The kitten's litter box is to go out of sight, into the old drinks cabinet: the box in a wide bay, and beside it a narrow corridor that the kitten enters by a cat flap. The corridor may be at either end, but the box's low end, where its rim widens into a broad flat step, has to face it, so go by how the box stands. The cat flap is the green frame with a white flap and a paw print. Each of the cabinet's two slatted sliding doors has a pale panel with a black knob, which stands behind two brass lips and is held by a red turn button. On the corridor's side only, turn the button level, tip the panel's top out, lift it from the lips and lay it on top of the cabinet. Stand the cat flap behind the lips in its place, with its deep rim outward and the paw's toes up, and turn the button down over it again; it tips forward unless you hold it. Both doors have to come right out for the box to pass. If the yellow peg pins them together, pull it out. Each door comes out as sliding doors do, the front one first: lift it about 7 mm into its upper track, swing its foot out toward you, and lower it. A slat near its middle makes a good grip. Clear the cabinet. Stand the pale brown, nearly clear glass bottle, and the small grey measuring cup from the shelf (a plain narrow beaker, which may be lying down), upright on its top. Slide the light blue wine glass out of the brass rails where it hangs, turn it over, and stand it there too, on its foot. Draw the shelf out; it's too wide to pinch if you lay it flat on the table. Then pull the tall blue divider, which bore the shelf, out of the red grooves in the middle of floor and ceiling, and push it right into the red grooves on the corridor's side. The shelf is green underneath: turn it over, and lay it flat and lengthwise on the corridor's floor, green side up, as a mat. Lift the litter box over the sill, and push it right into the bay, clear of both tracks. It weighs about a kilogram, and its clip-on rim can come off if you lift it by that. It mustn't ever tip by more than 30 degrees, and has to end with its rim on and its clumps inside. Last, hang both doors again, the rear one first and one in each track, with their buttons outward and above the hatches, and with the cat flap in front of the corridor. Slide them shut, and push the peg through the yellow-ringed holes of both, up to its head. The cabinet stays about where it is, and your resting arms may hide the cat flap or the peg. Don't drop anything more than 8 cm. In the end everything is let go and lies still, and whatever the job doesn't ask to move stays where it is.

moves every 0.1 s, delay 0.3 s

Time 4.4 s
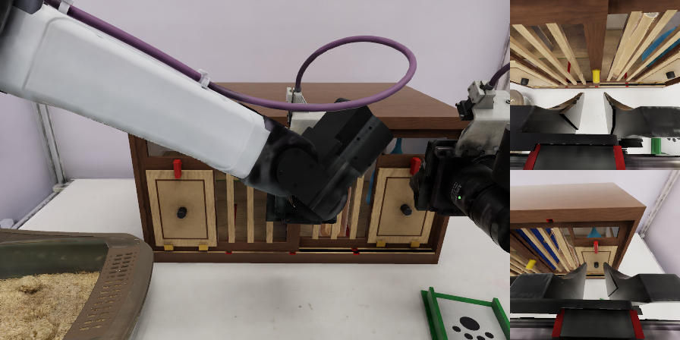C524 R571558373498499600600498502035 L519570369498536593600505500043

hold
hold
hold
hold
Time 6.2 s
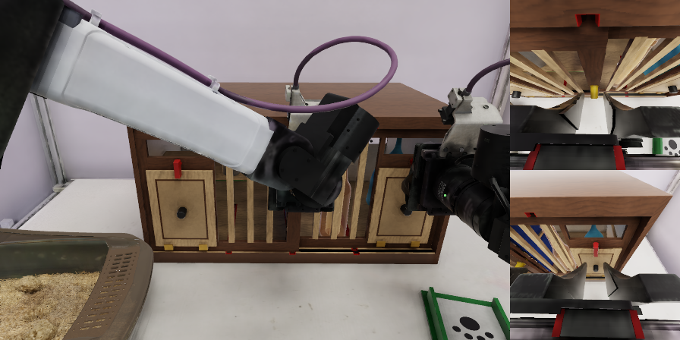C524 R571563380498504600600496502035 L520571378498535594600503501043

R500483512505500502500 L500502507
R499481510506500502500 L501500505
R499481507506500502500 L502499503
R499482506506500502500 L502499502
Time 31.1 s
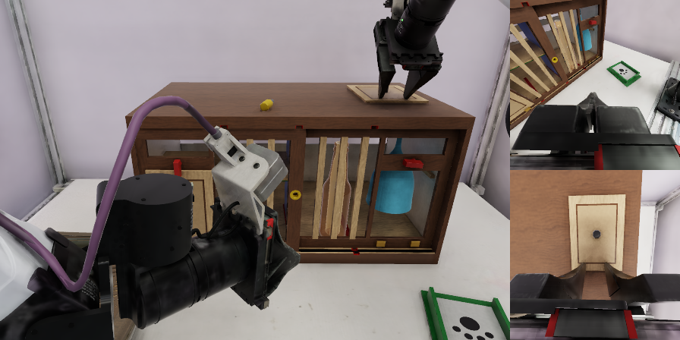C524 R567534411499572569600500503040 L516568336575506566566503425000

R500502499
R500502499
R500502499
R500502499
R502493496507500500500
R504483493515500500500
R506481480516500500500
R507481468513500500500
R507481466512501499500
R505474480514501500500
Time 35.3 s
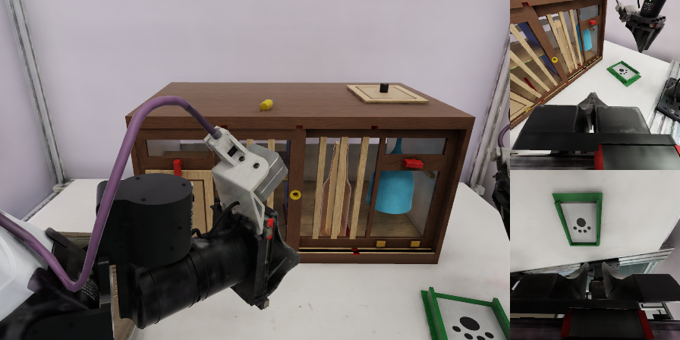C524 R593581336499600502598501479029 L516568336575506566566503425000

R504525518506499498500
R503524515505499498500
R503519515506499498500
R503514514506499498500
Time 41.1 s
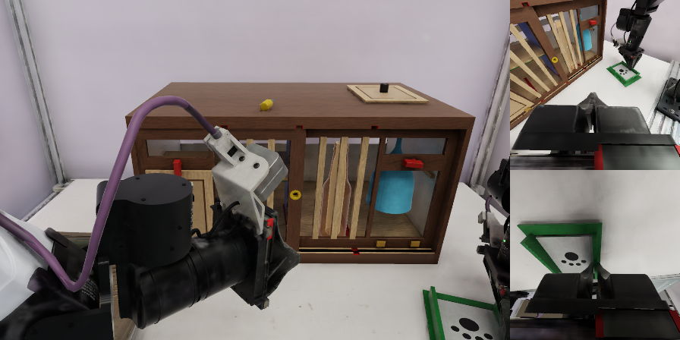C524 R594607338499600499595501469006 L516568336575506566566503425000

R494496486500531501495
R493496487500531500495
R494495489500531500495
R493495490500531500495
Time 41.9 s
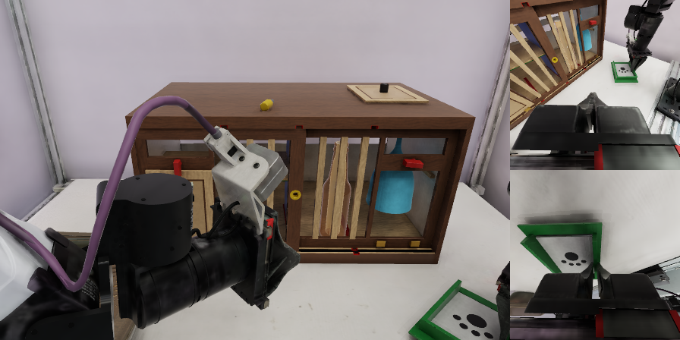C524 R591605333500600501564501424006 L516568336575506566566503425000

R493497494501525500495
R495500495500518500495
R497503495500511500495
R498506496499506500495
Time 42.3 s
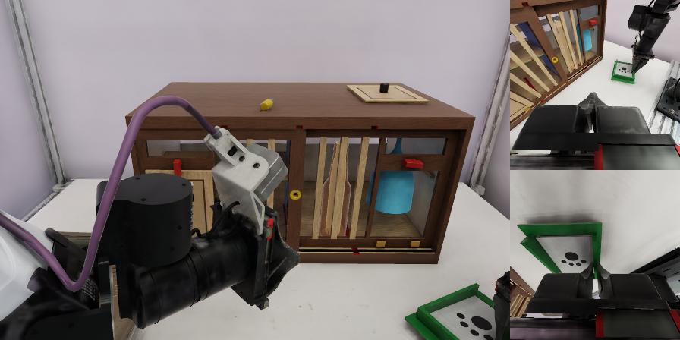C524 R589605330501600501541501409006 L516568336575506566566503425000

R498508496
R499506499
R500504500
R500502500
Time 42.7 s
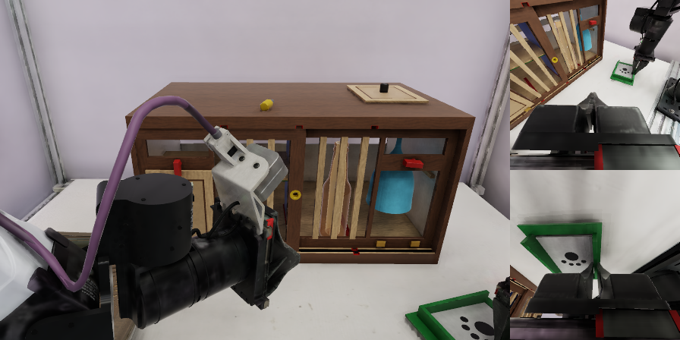C524 R588606329500600500530500404006 L516568336575506566566503425000

hold
hold
R500501498
hold
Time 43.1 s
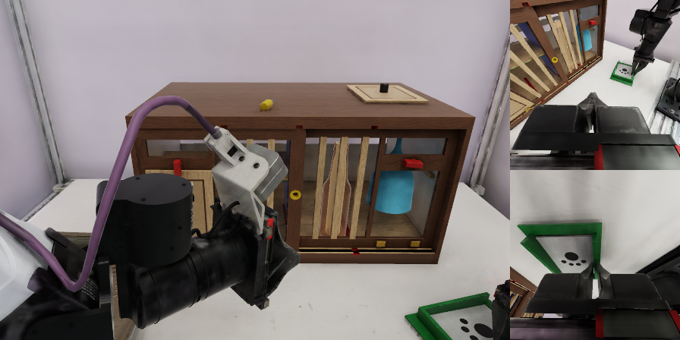C524 R588607329501600501528501404006 L516568336575506566566503425000

hold
hold
R500501499500500500523
R500501499500500500523
R500501499500500500521
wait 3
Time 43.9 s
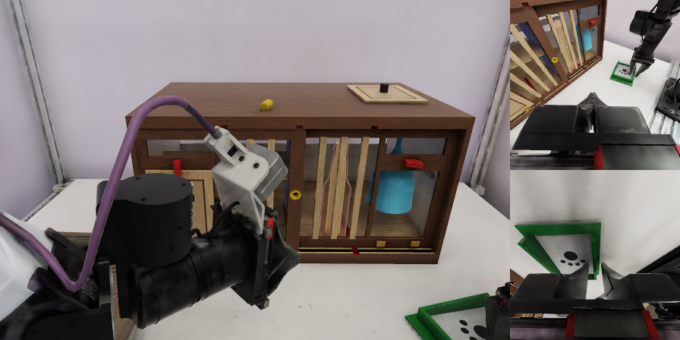C524 R588608328501600500528500404027 L516568336575506566566503425000

hold
R499491496498500501500
R498482491496500501500
R498471492497500501500
R499462496
R500464501500499500500
R501470502500498500500
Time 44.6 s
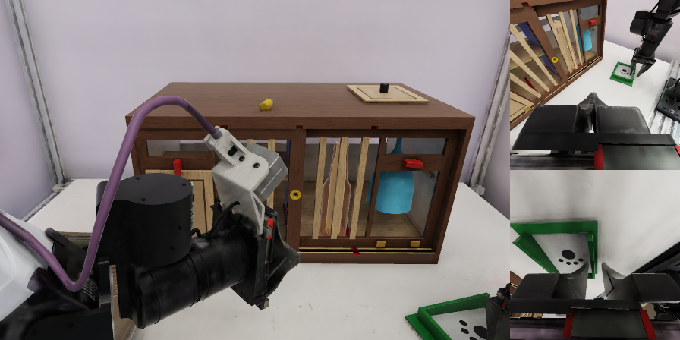C524 R588606327500600499528499404028 L516568336575506566566503425000

R500482500499492500500
R500489501499486500500
R498493502499479499500
R497494504499473499500
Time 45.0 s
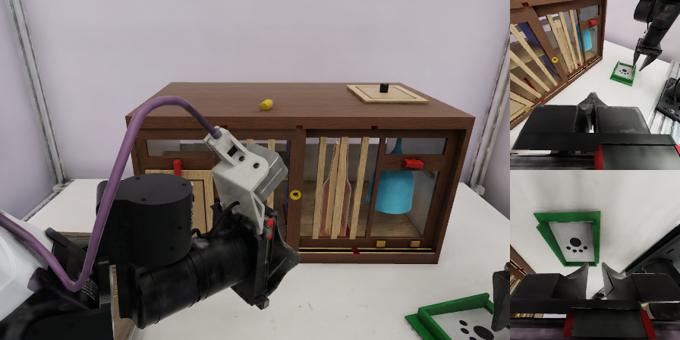C524 R588597329501600501529501404028 L516568336575506566566503425000

R497495505498470498500
R498495505498469498500
R498495505498469498500
R498495506498469498500
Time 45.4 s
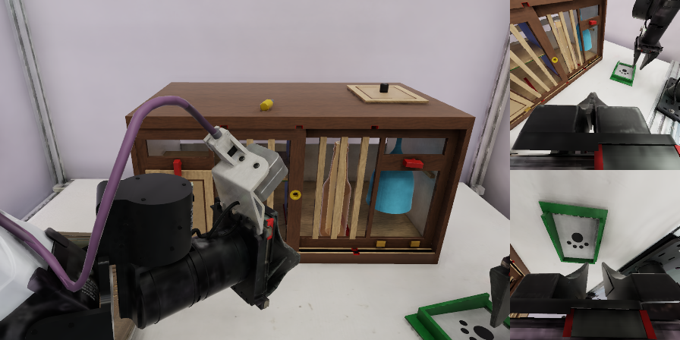C524 R587596330501600502544501410028 L516568336575506566566503425000

R498496506498469498500
R498496506498469498500
R499496506499469498500
R499495507499469498500
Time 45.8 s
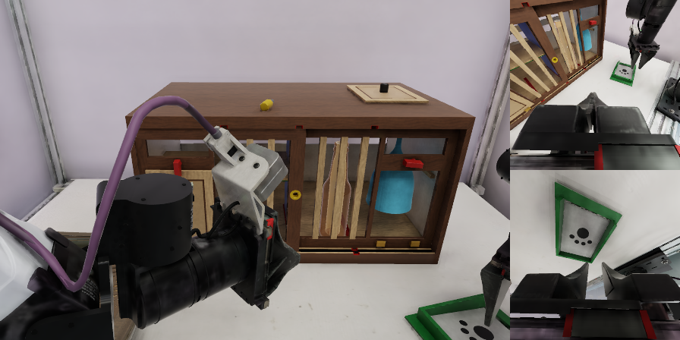C524 R586595332502600501567499426028 L516568336575506566566503425000

R499495508500469497500
R498496509501469497500
R498496509501469496500
R499496510502469496500
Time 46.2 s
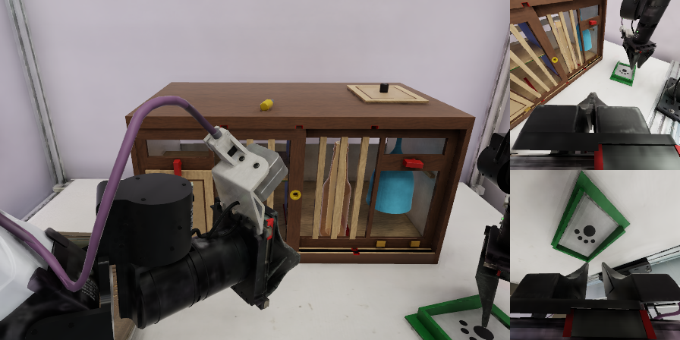C524 R585595333503600501585498447028 L516568336575506566566503425000

R499496511502469496500
R499496512503469497500
R498496512503469497500
R497496513504469497500
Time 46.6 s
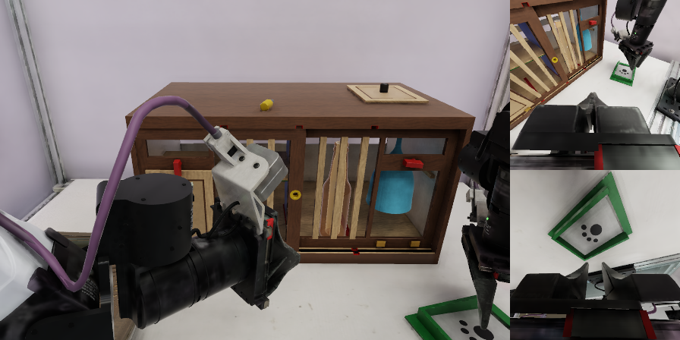C524 R584595334506600501596495473028 L516568336575506566566503425000

R497495513504469497500
R497495513504469497500
R497495512502469497500
R497495511501469497500
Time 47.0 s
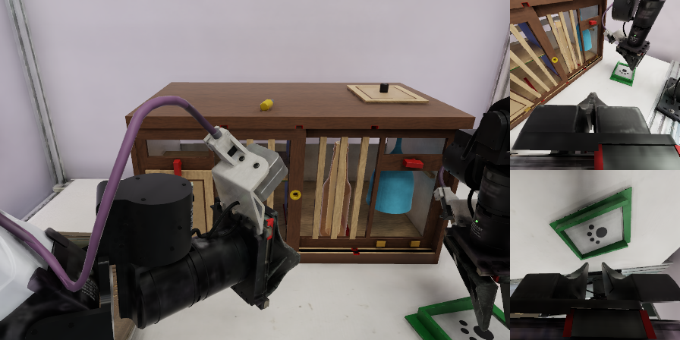C524 R583595335507600504600493501028 L516568336575506566566503425000

R496495511499469497500
R496495512498469497500
R496495514497469497500
R496495513495469497500
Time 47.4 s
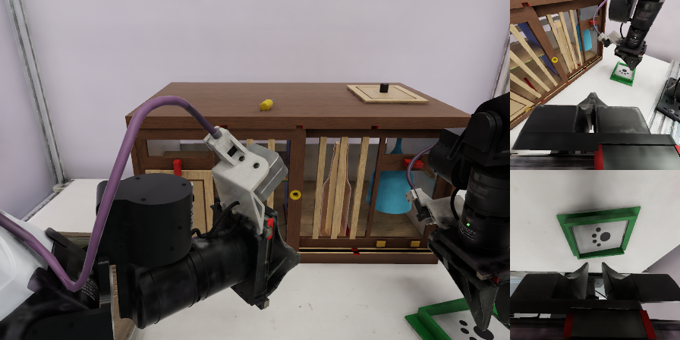C524 R582595337508599506596491528028 L516568336575506566566503425000

R496495512495469497500
R496495512494469497500
R496495510494469497500
R496496510493469497500
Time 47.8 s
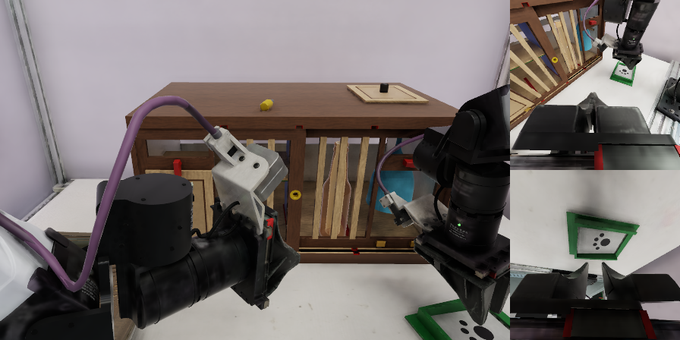C524 R580594340508599506584490553028 L516568336575506566566503425000

R496496509493469497500
R496496509493469497500
R495496509494469497500
R495496509495469497500
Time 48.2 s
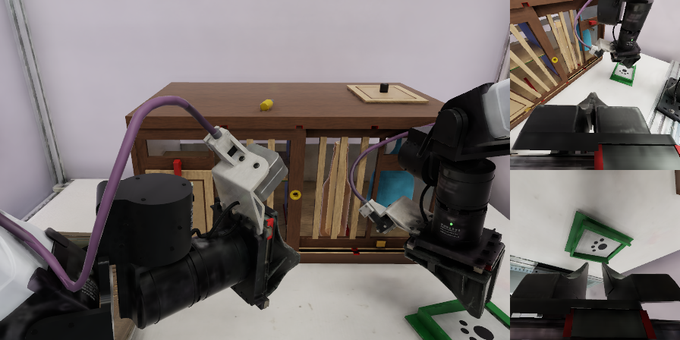C524 R578594343510599504566491574028 L516568336575506566566503425000

R495496509495469497500
R495496509495469497500
R494496509495468497500
R494496509495468497500
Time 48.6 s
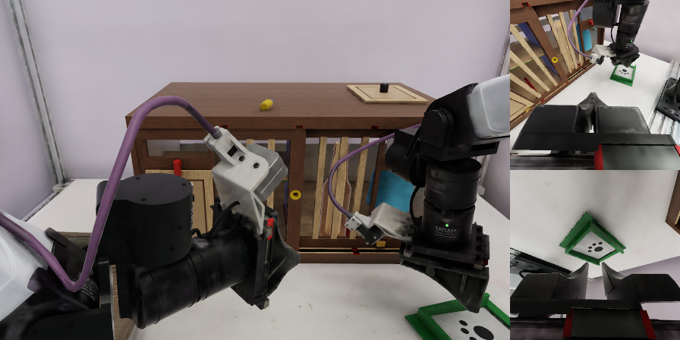C524 R577594345511599502543493590028 L516568336575506566566503425000

R494496509495468497500
R494496508495469497500
R494496508496470497500
R493497508496470498500
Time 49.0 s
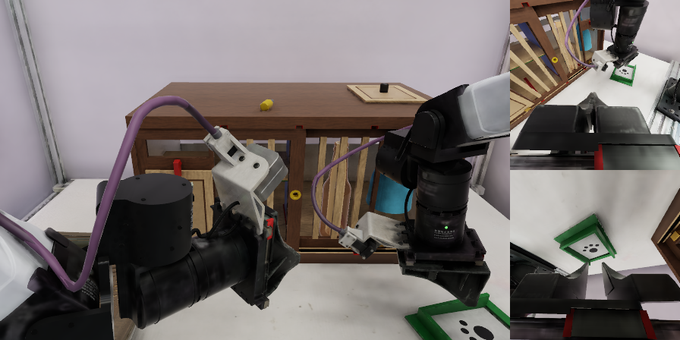C524 R575594346513599503517495598028 L516568336575506566566503425000

R494502509497472498500
R494507510497475498500
R495508509498481499500
R496511505498487499500
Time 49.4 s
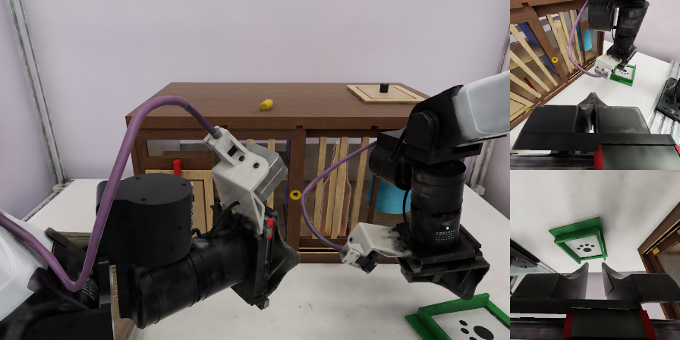C524 R574593348515599503490498599028 L516568336575506566566503425000

R498513503497492499500
R499514501497495499500
R499514500497497499500
R500513500498498500500
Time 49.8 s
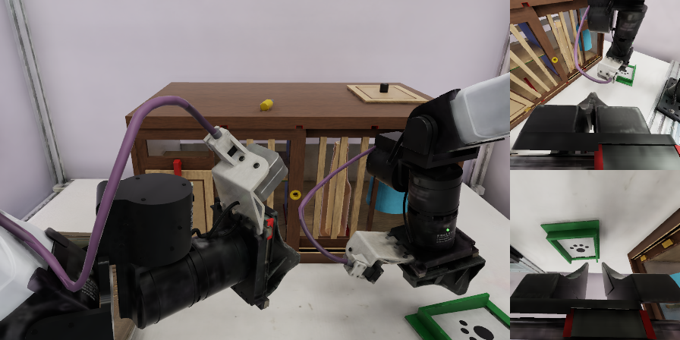C524 R573595351515599506475498597028 L516568336575506566566503425000

R500513500
R500510499
R500508499
R500505499
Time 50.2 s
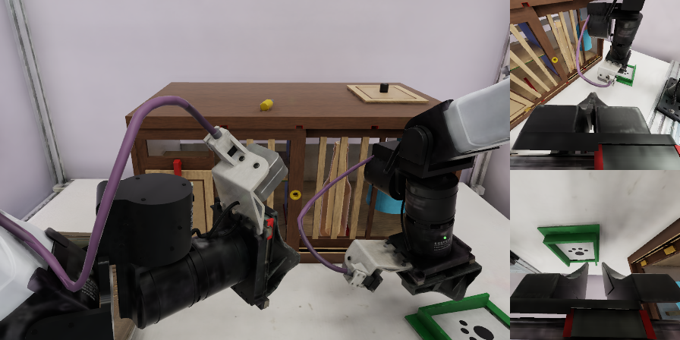C524 R573598351515599505473499596028 L516568336575506566566503425000

R500504499497499500500
R500504498497499499500
R501504498497499499500
R500503498
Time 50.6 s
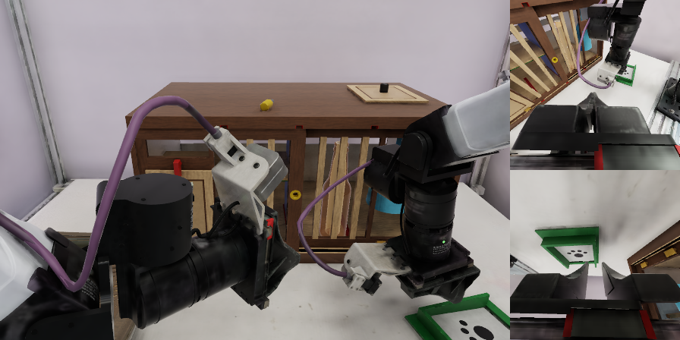C524 R573599351515599506473499596028 L516568336575506566566503425000

hold
hold
hold
R504499501
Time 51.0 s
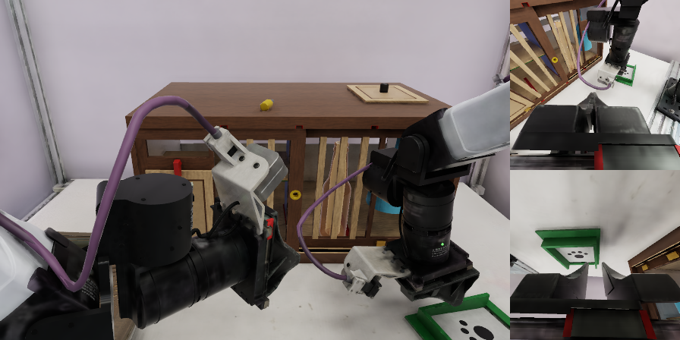C524 R573600351516599504472501596028 L516568336575506566566503425000

R508499503
R508499503
R506499502
R502499501
hold
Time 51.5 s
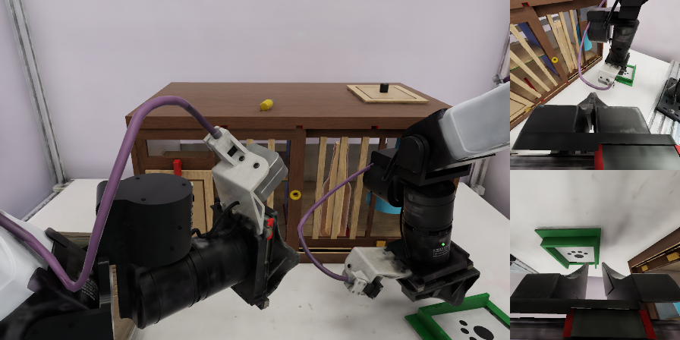C524 R573600351516599504471501596028 L516568336575506566566503425000

hold
hold
R501505503
R501510505502500501500
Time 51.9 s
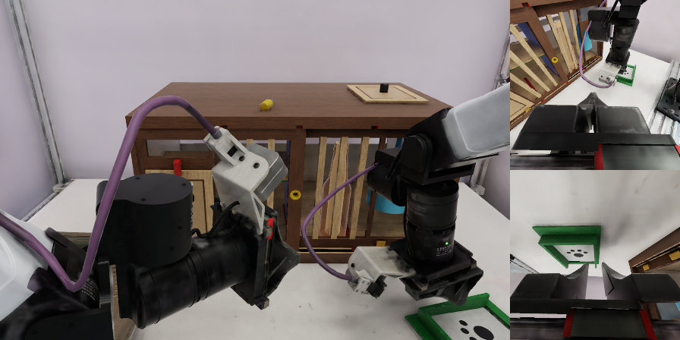C524 R574600351516599503471502596028 L516568336575506566566503425000

R501513506
R500512506503500501500
R501511503
R502511501501501501500
R503512499
R503513499499501500500
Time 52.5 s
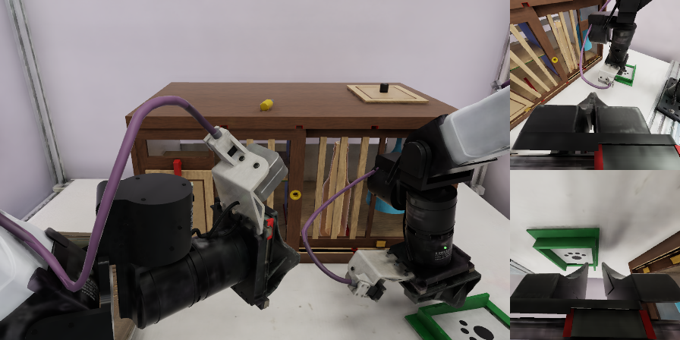C524 R575603352516599504471501596028 L516568336575506566566503425000

R503513498
R502510499
R501507499
R500504500
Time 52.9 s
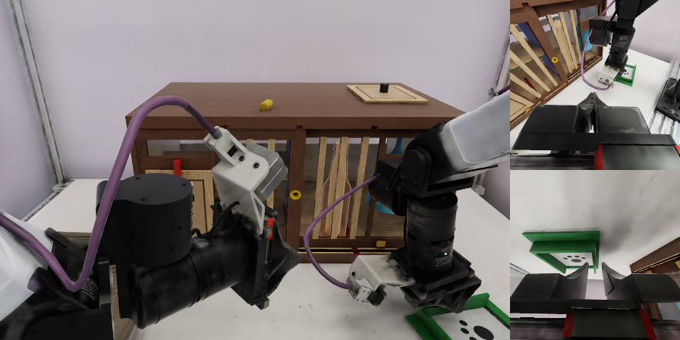C524 R575605352516599503471501596028 L516568336575506566566503425000

R500504500
R501504499
R501504499
R500503499
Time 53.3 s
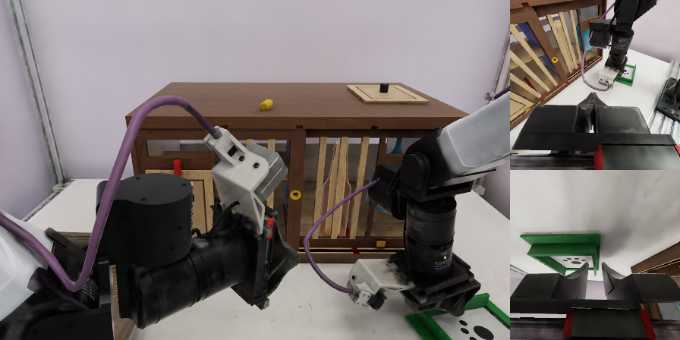C524 R576606352516599503471502596028 L516568336575506566566503425000

hold
hold
hold
hold
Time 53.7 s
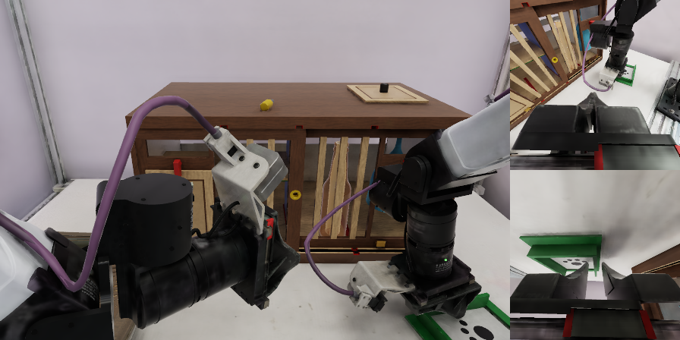C524 R576607352516599503472501596028 L516568336575506566566503425000

hold
R500500499500500500472
R500500499500500500472
R500500499500500500482
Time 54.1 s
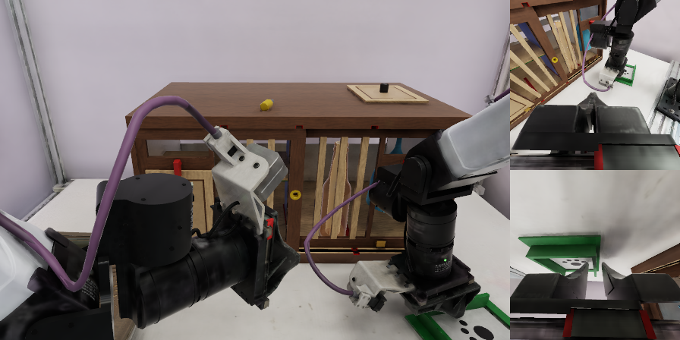C524 R576607352516599504472501596028 L516568336575506566566503425000

hold
R500500500500500500495
R500500500500500500495
R502489491498500499495
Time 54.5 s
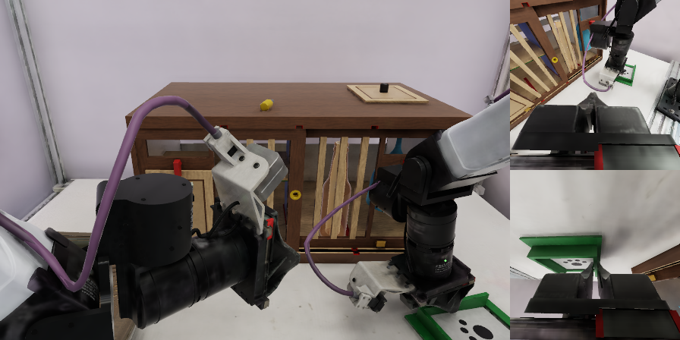C524 R576607352516599504472501596006 L516568336575506566566503425000

R504478482495501498495
R503464479497503499495
R502452481500504500495
R498451492508510504495
R495456501513515507495
R495468505515519509495
R496476507515522510495
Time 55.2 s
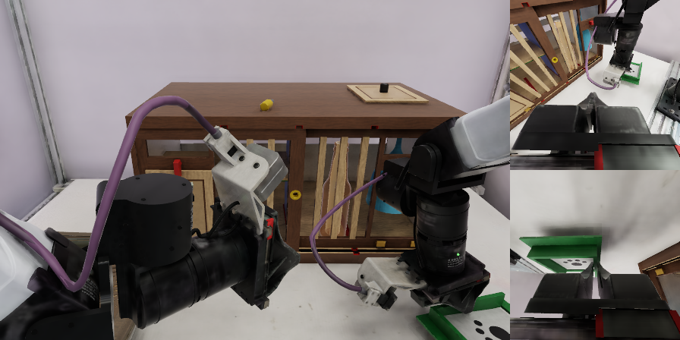C524 R577601347517599501474504596006 L516568336575506566566503425000

R498480509516524511495
R498481511517525511495
R499482512518525512495
R498484511518525512495
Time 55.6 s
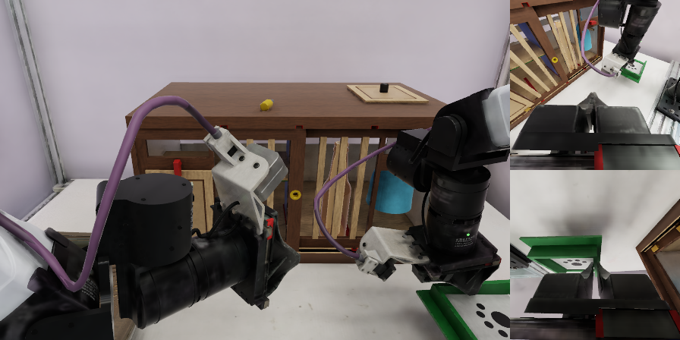C524 R577593347511599510489491599006 L516568336575506566566503425000

R499486510517525513495
R498485511517524514495
R498484512517524515495
R498483513518524515495
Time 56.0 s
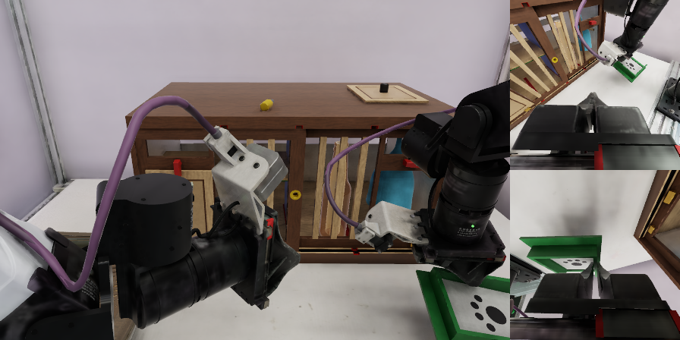C524 R578589349506597521512478597006 L516568336575506566566503425000

R497483514518524516495
R497483515519524516495
R497482516519523516495
R497481516519523517495
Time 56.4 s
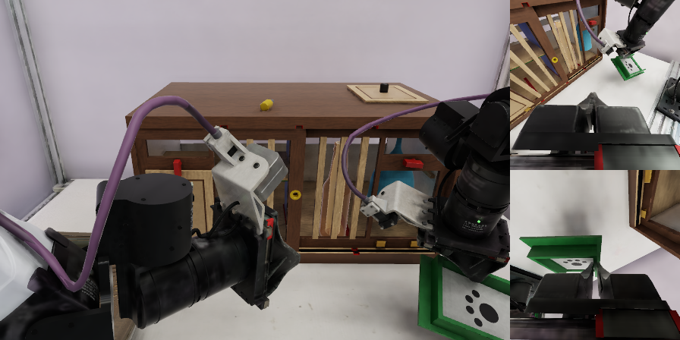C524 R579586350502595532535469588006 L516568336575506566566503425000

R496480517520522518495
R496479518520522519495
R496478519520522519495
R496477520521521520495
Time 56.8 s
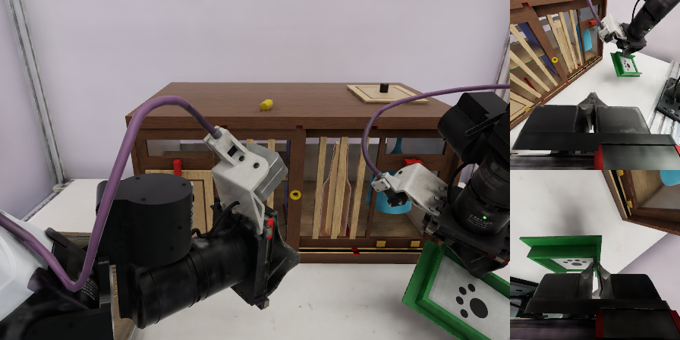C524 R580584351500590543557465574006 L516568336575506566566503425000

R497477520521521520495
R497476520522521520495
R496474521522520521495
R496473522522519521495
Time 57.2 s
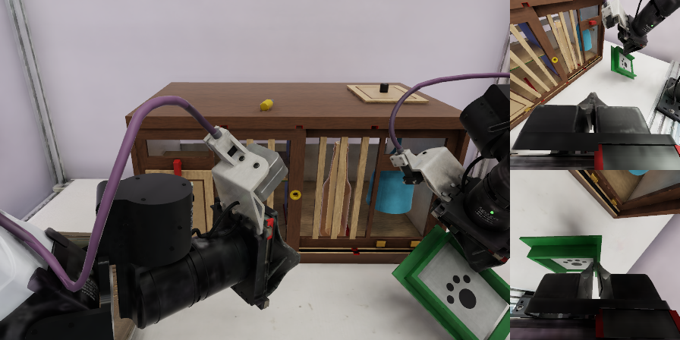C524 R581582352498584554575465557006 L516568336575506566566503425000

R496472522523518522495
R496470522523518522495
R496468523524517523495
R497466524525517523495
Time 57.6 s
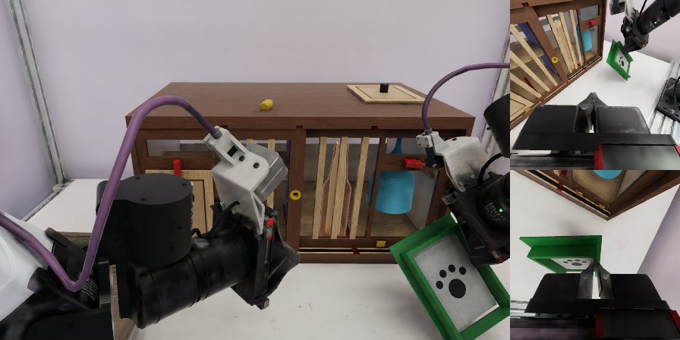C524 R582580353497576565589472537006 L516568336575506566566503425000

R498463527528516522495
R499460528531515521495
R498460530535511517495
R499461530538508514495
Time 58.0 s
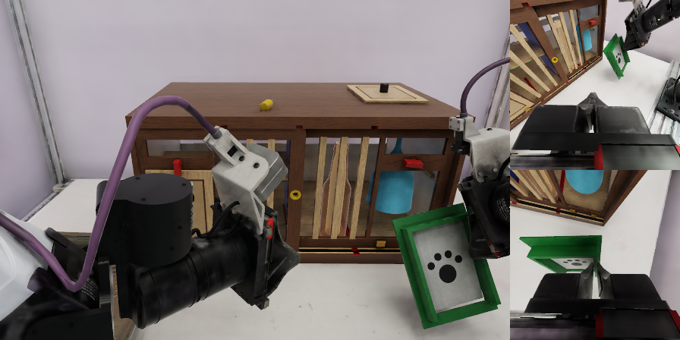C524 R583577354497566575597484518006 L516568336575506566566503425000

R499463530540504510495
R499462530542502507495
R498458531544501505495
R497454530546500504495
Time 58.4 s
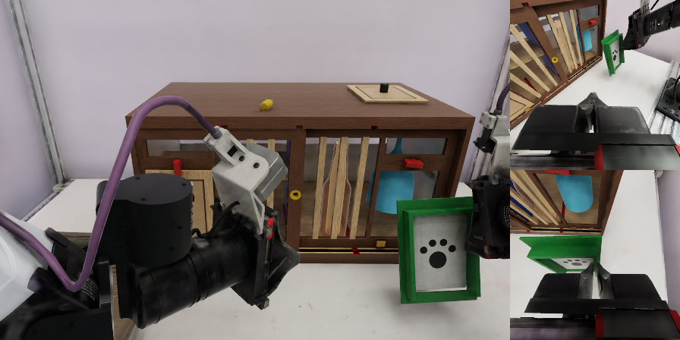C524 R583577357498550587600494505006 L516568336575506566566503425000

R497449533548500504495
R498444535549500504495
R498447534541500503495
R498447530536500503495
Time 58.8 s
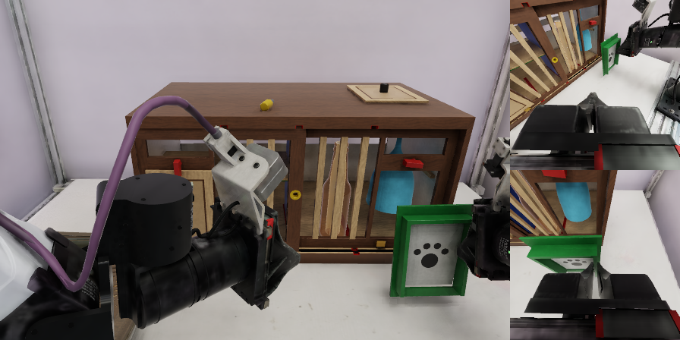C524 R583581360499529596600496503006 L516568336575506566566503425000

R498448526531500503495
R498445522529500503495
R498446518525500503495
R498453516521500502495
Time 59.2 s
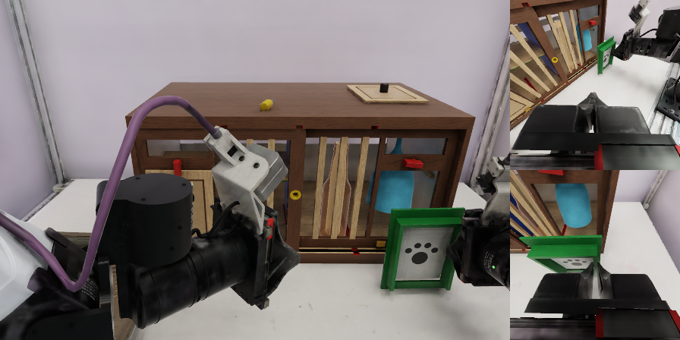C524 R583585366499518598600496502006 L516568336575506566566503425000

R499463515516500502495
R499468515514500502495
R499466514514500502495
R499462514515500502495
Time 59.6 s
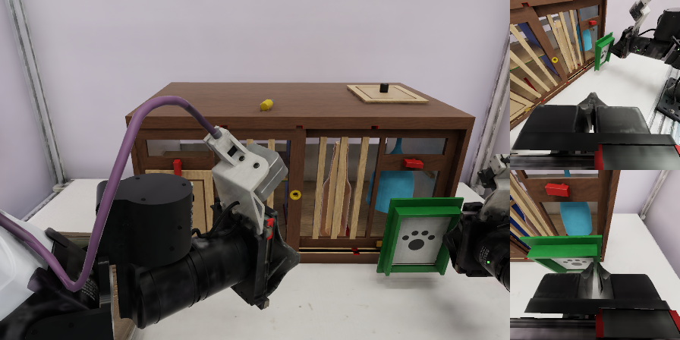C524 R583582369498509600600496502006 L516568336575506566566503425000

R498459513516500502495
R499458513517500502495
R498458513517500502495
R499459513516500502495
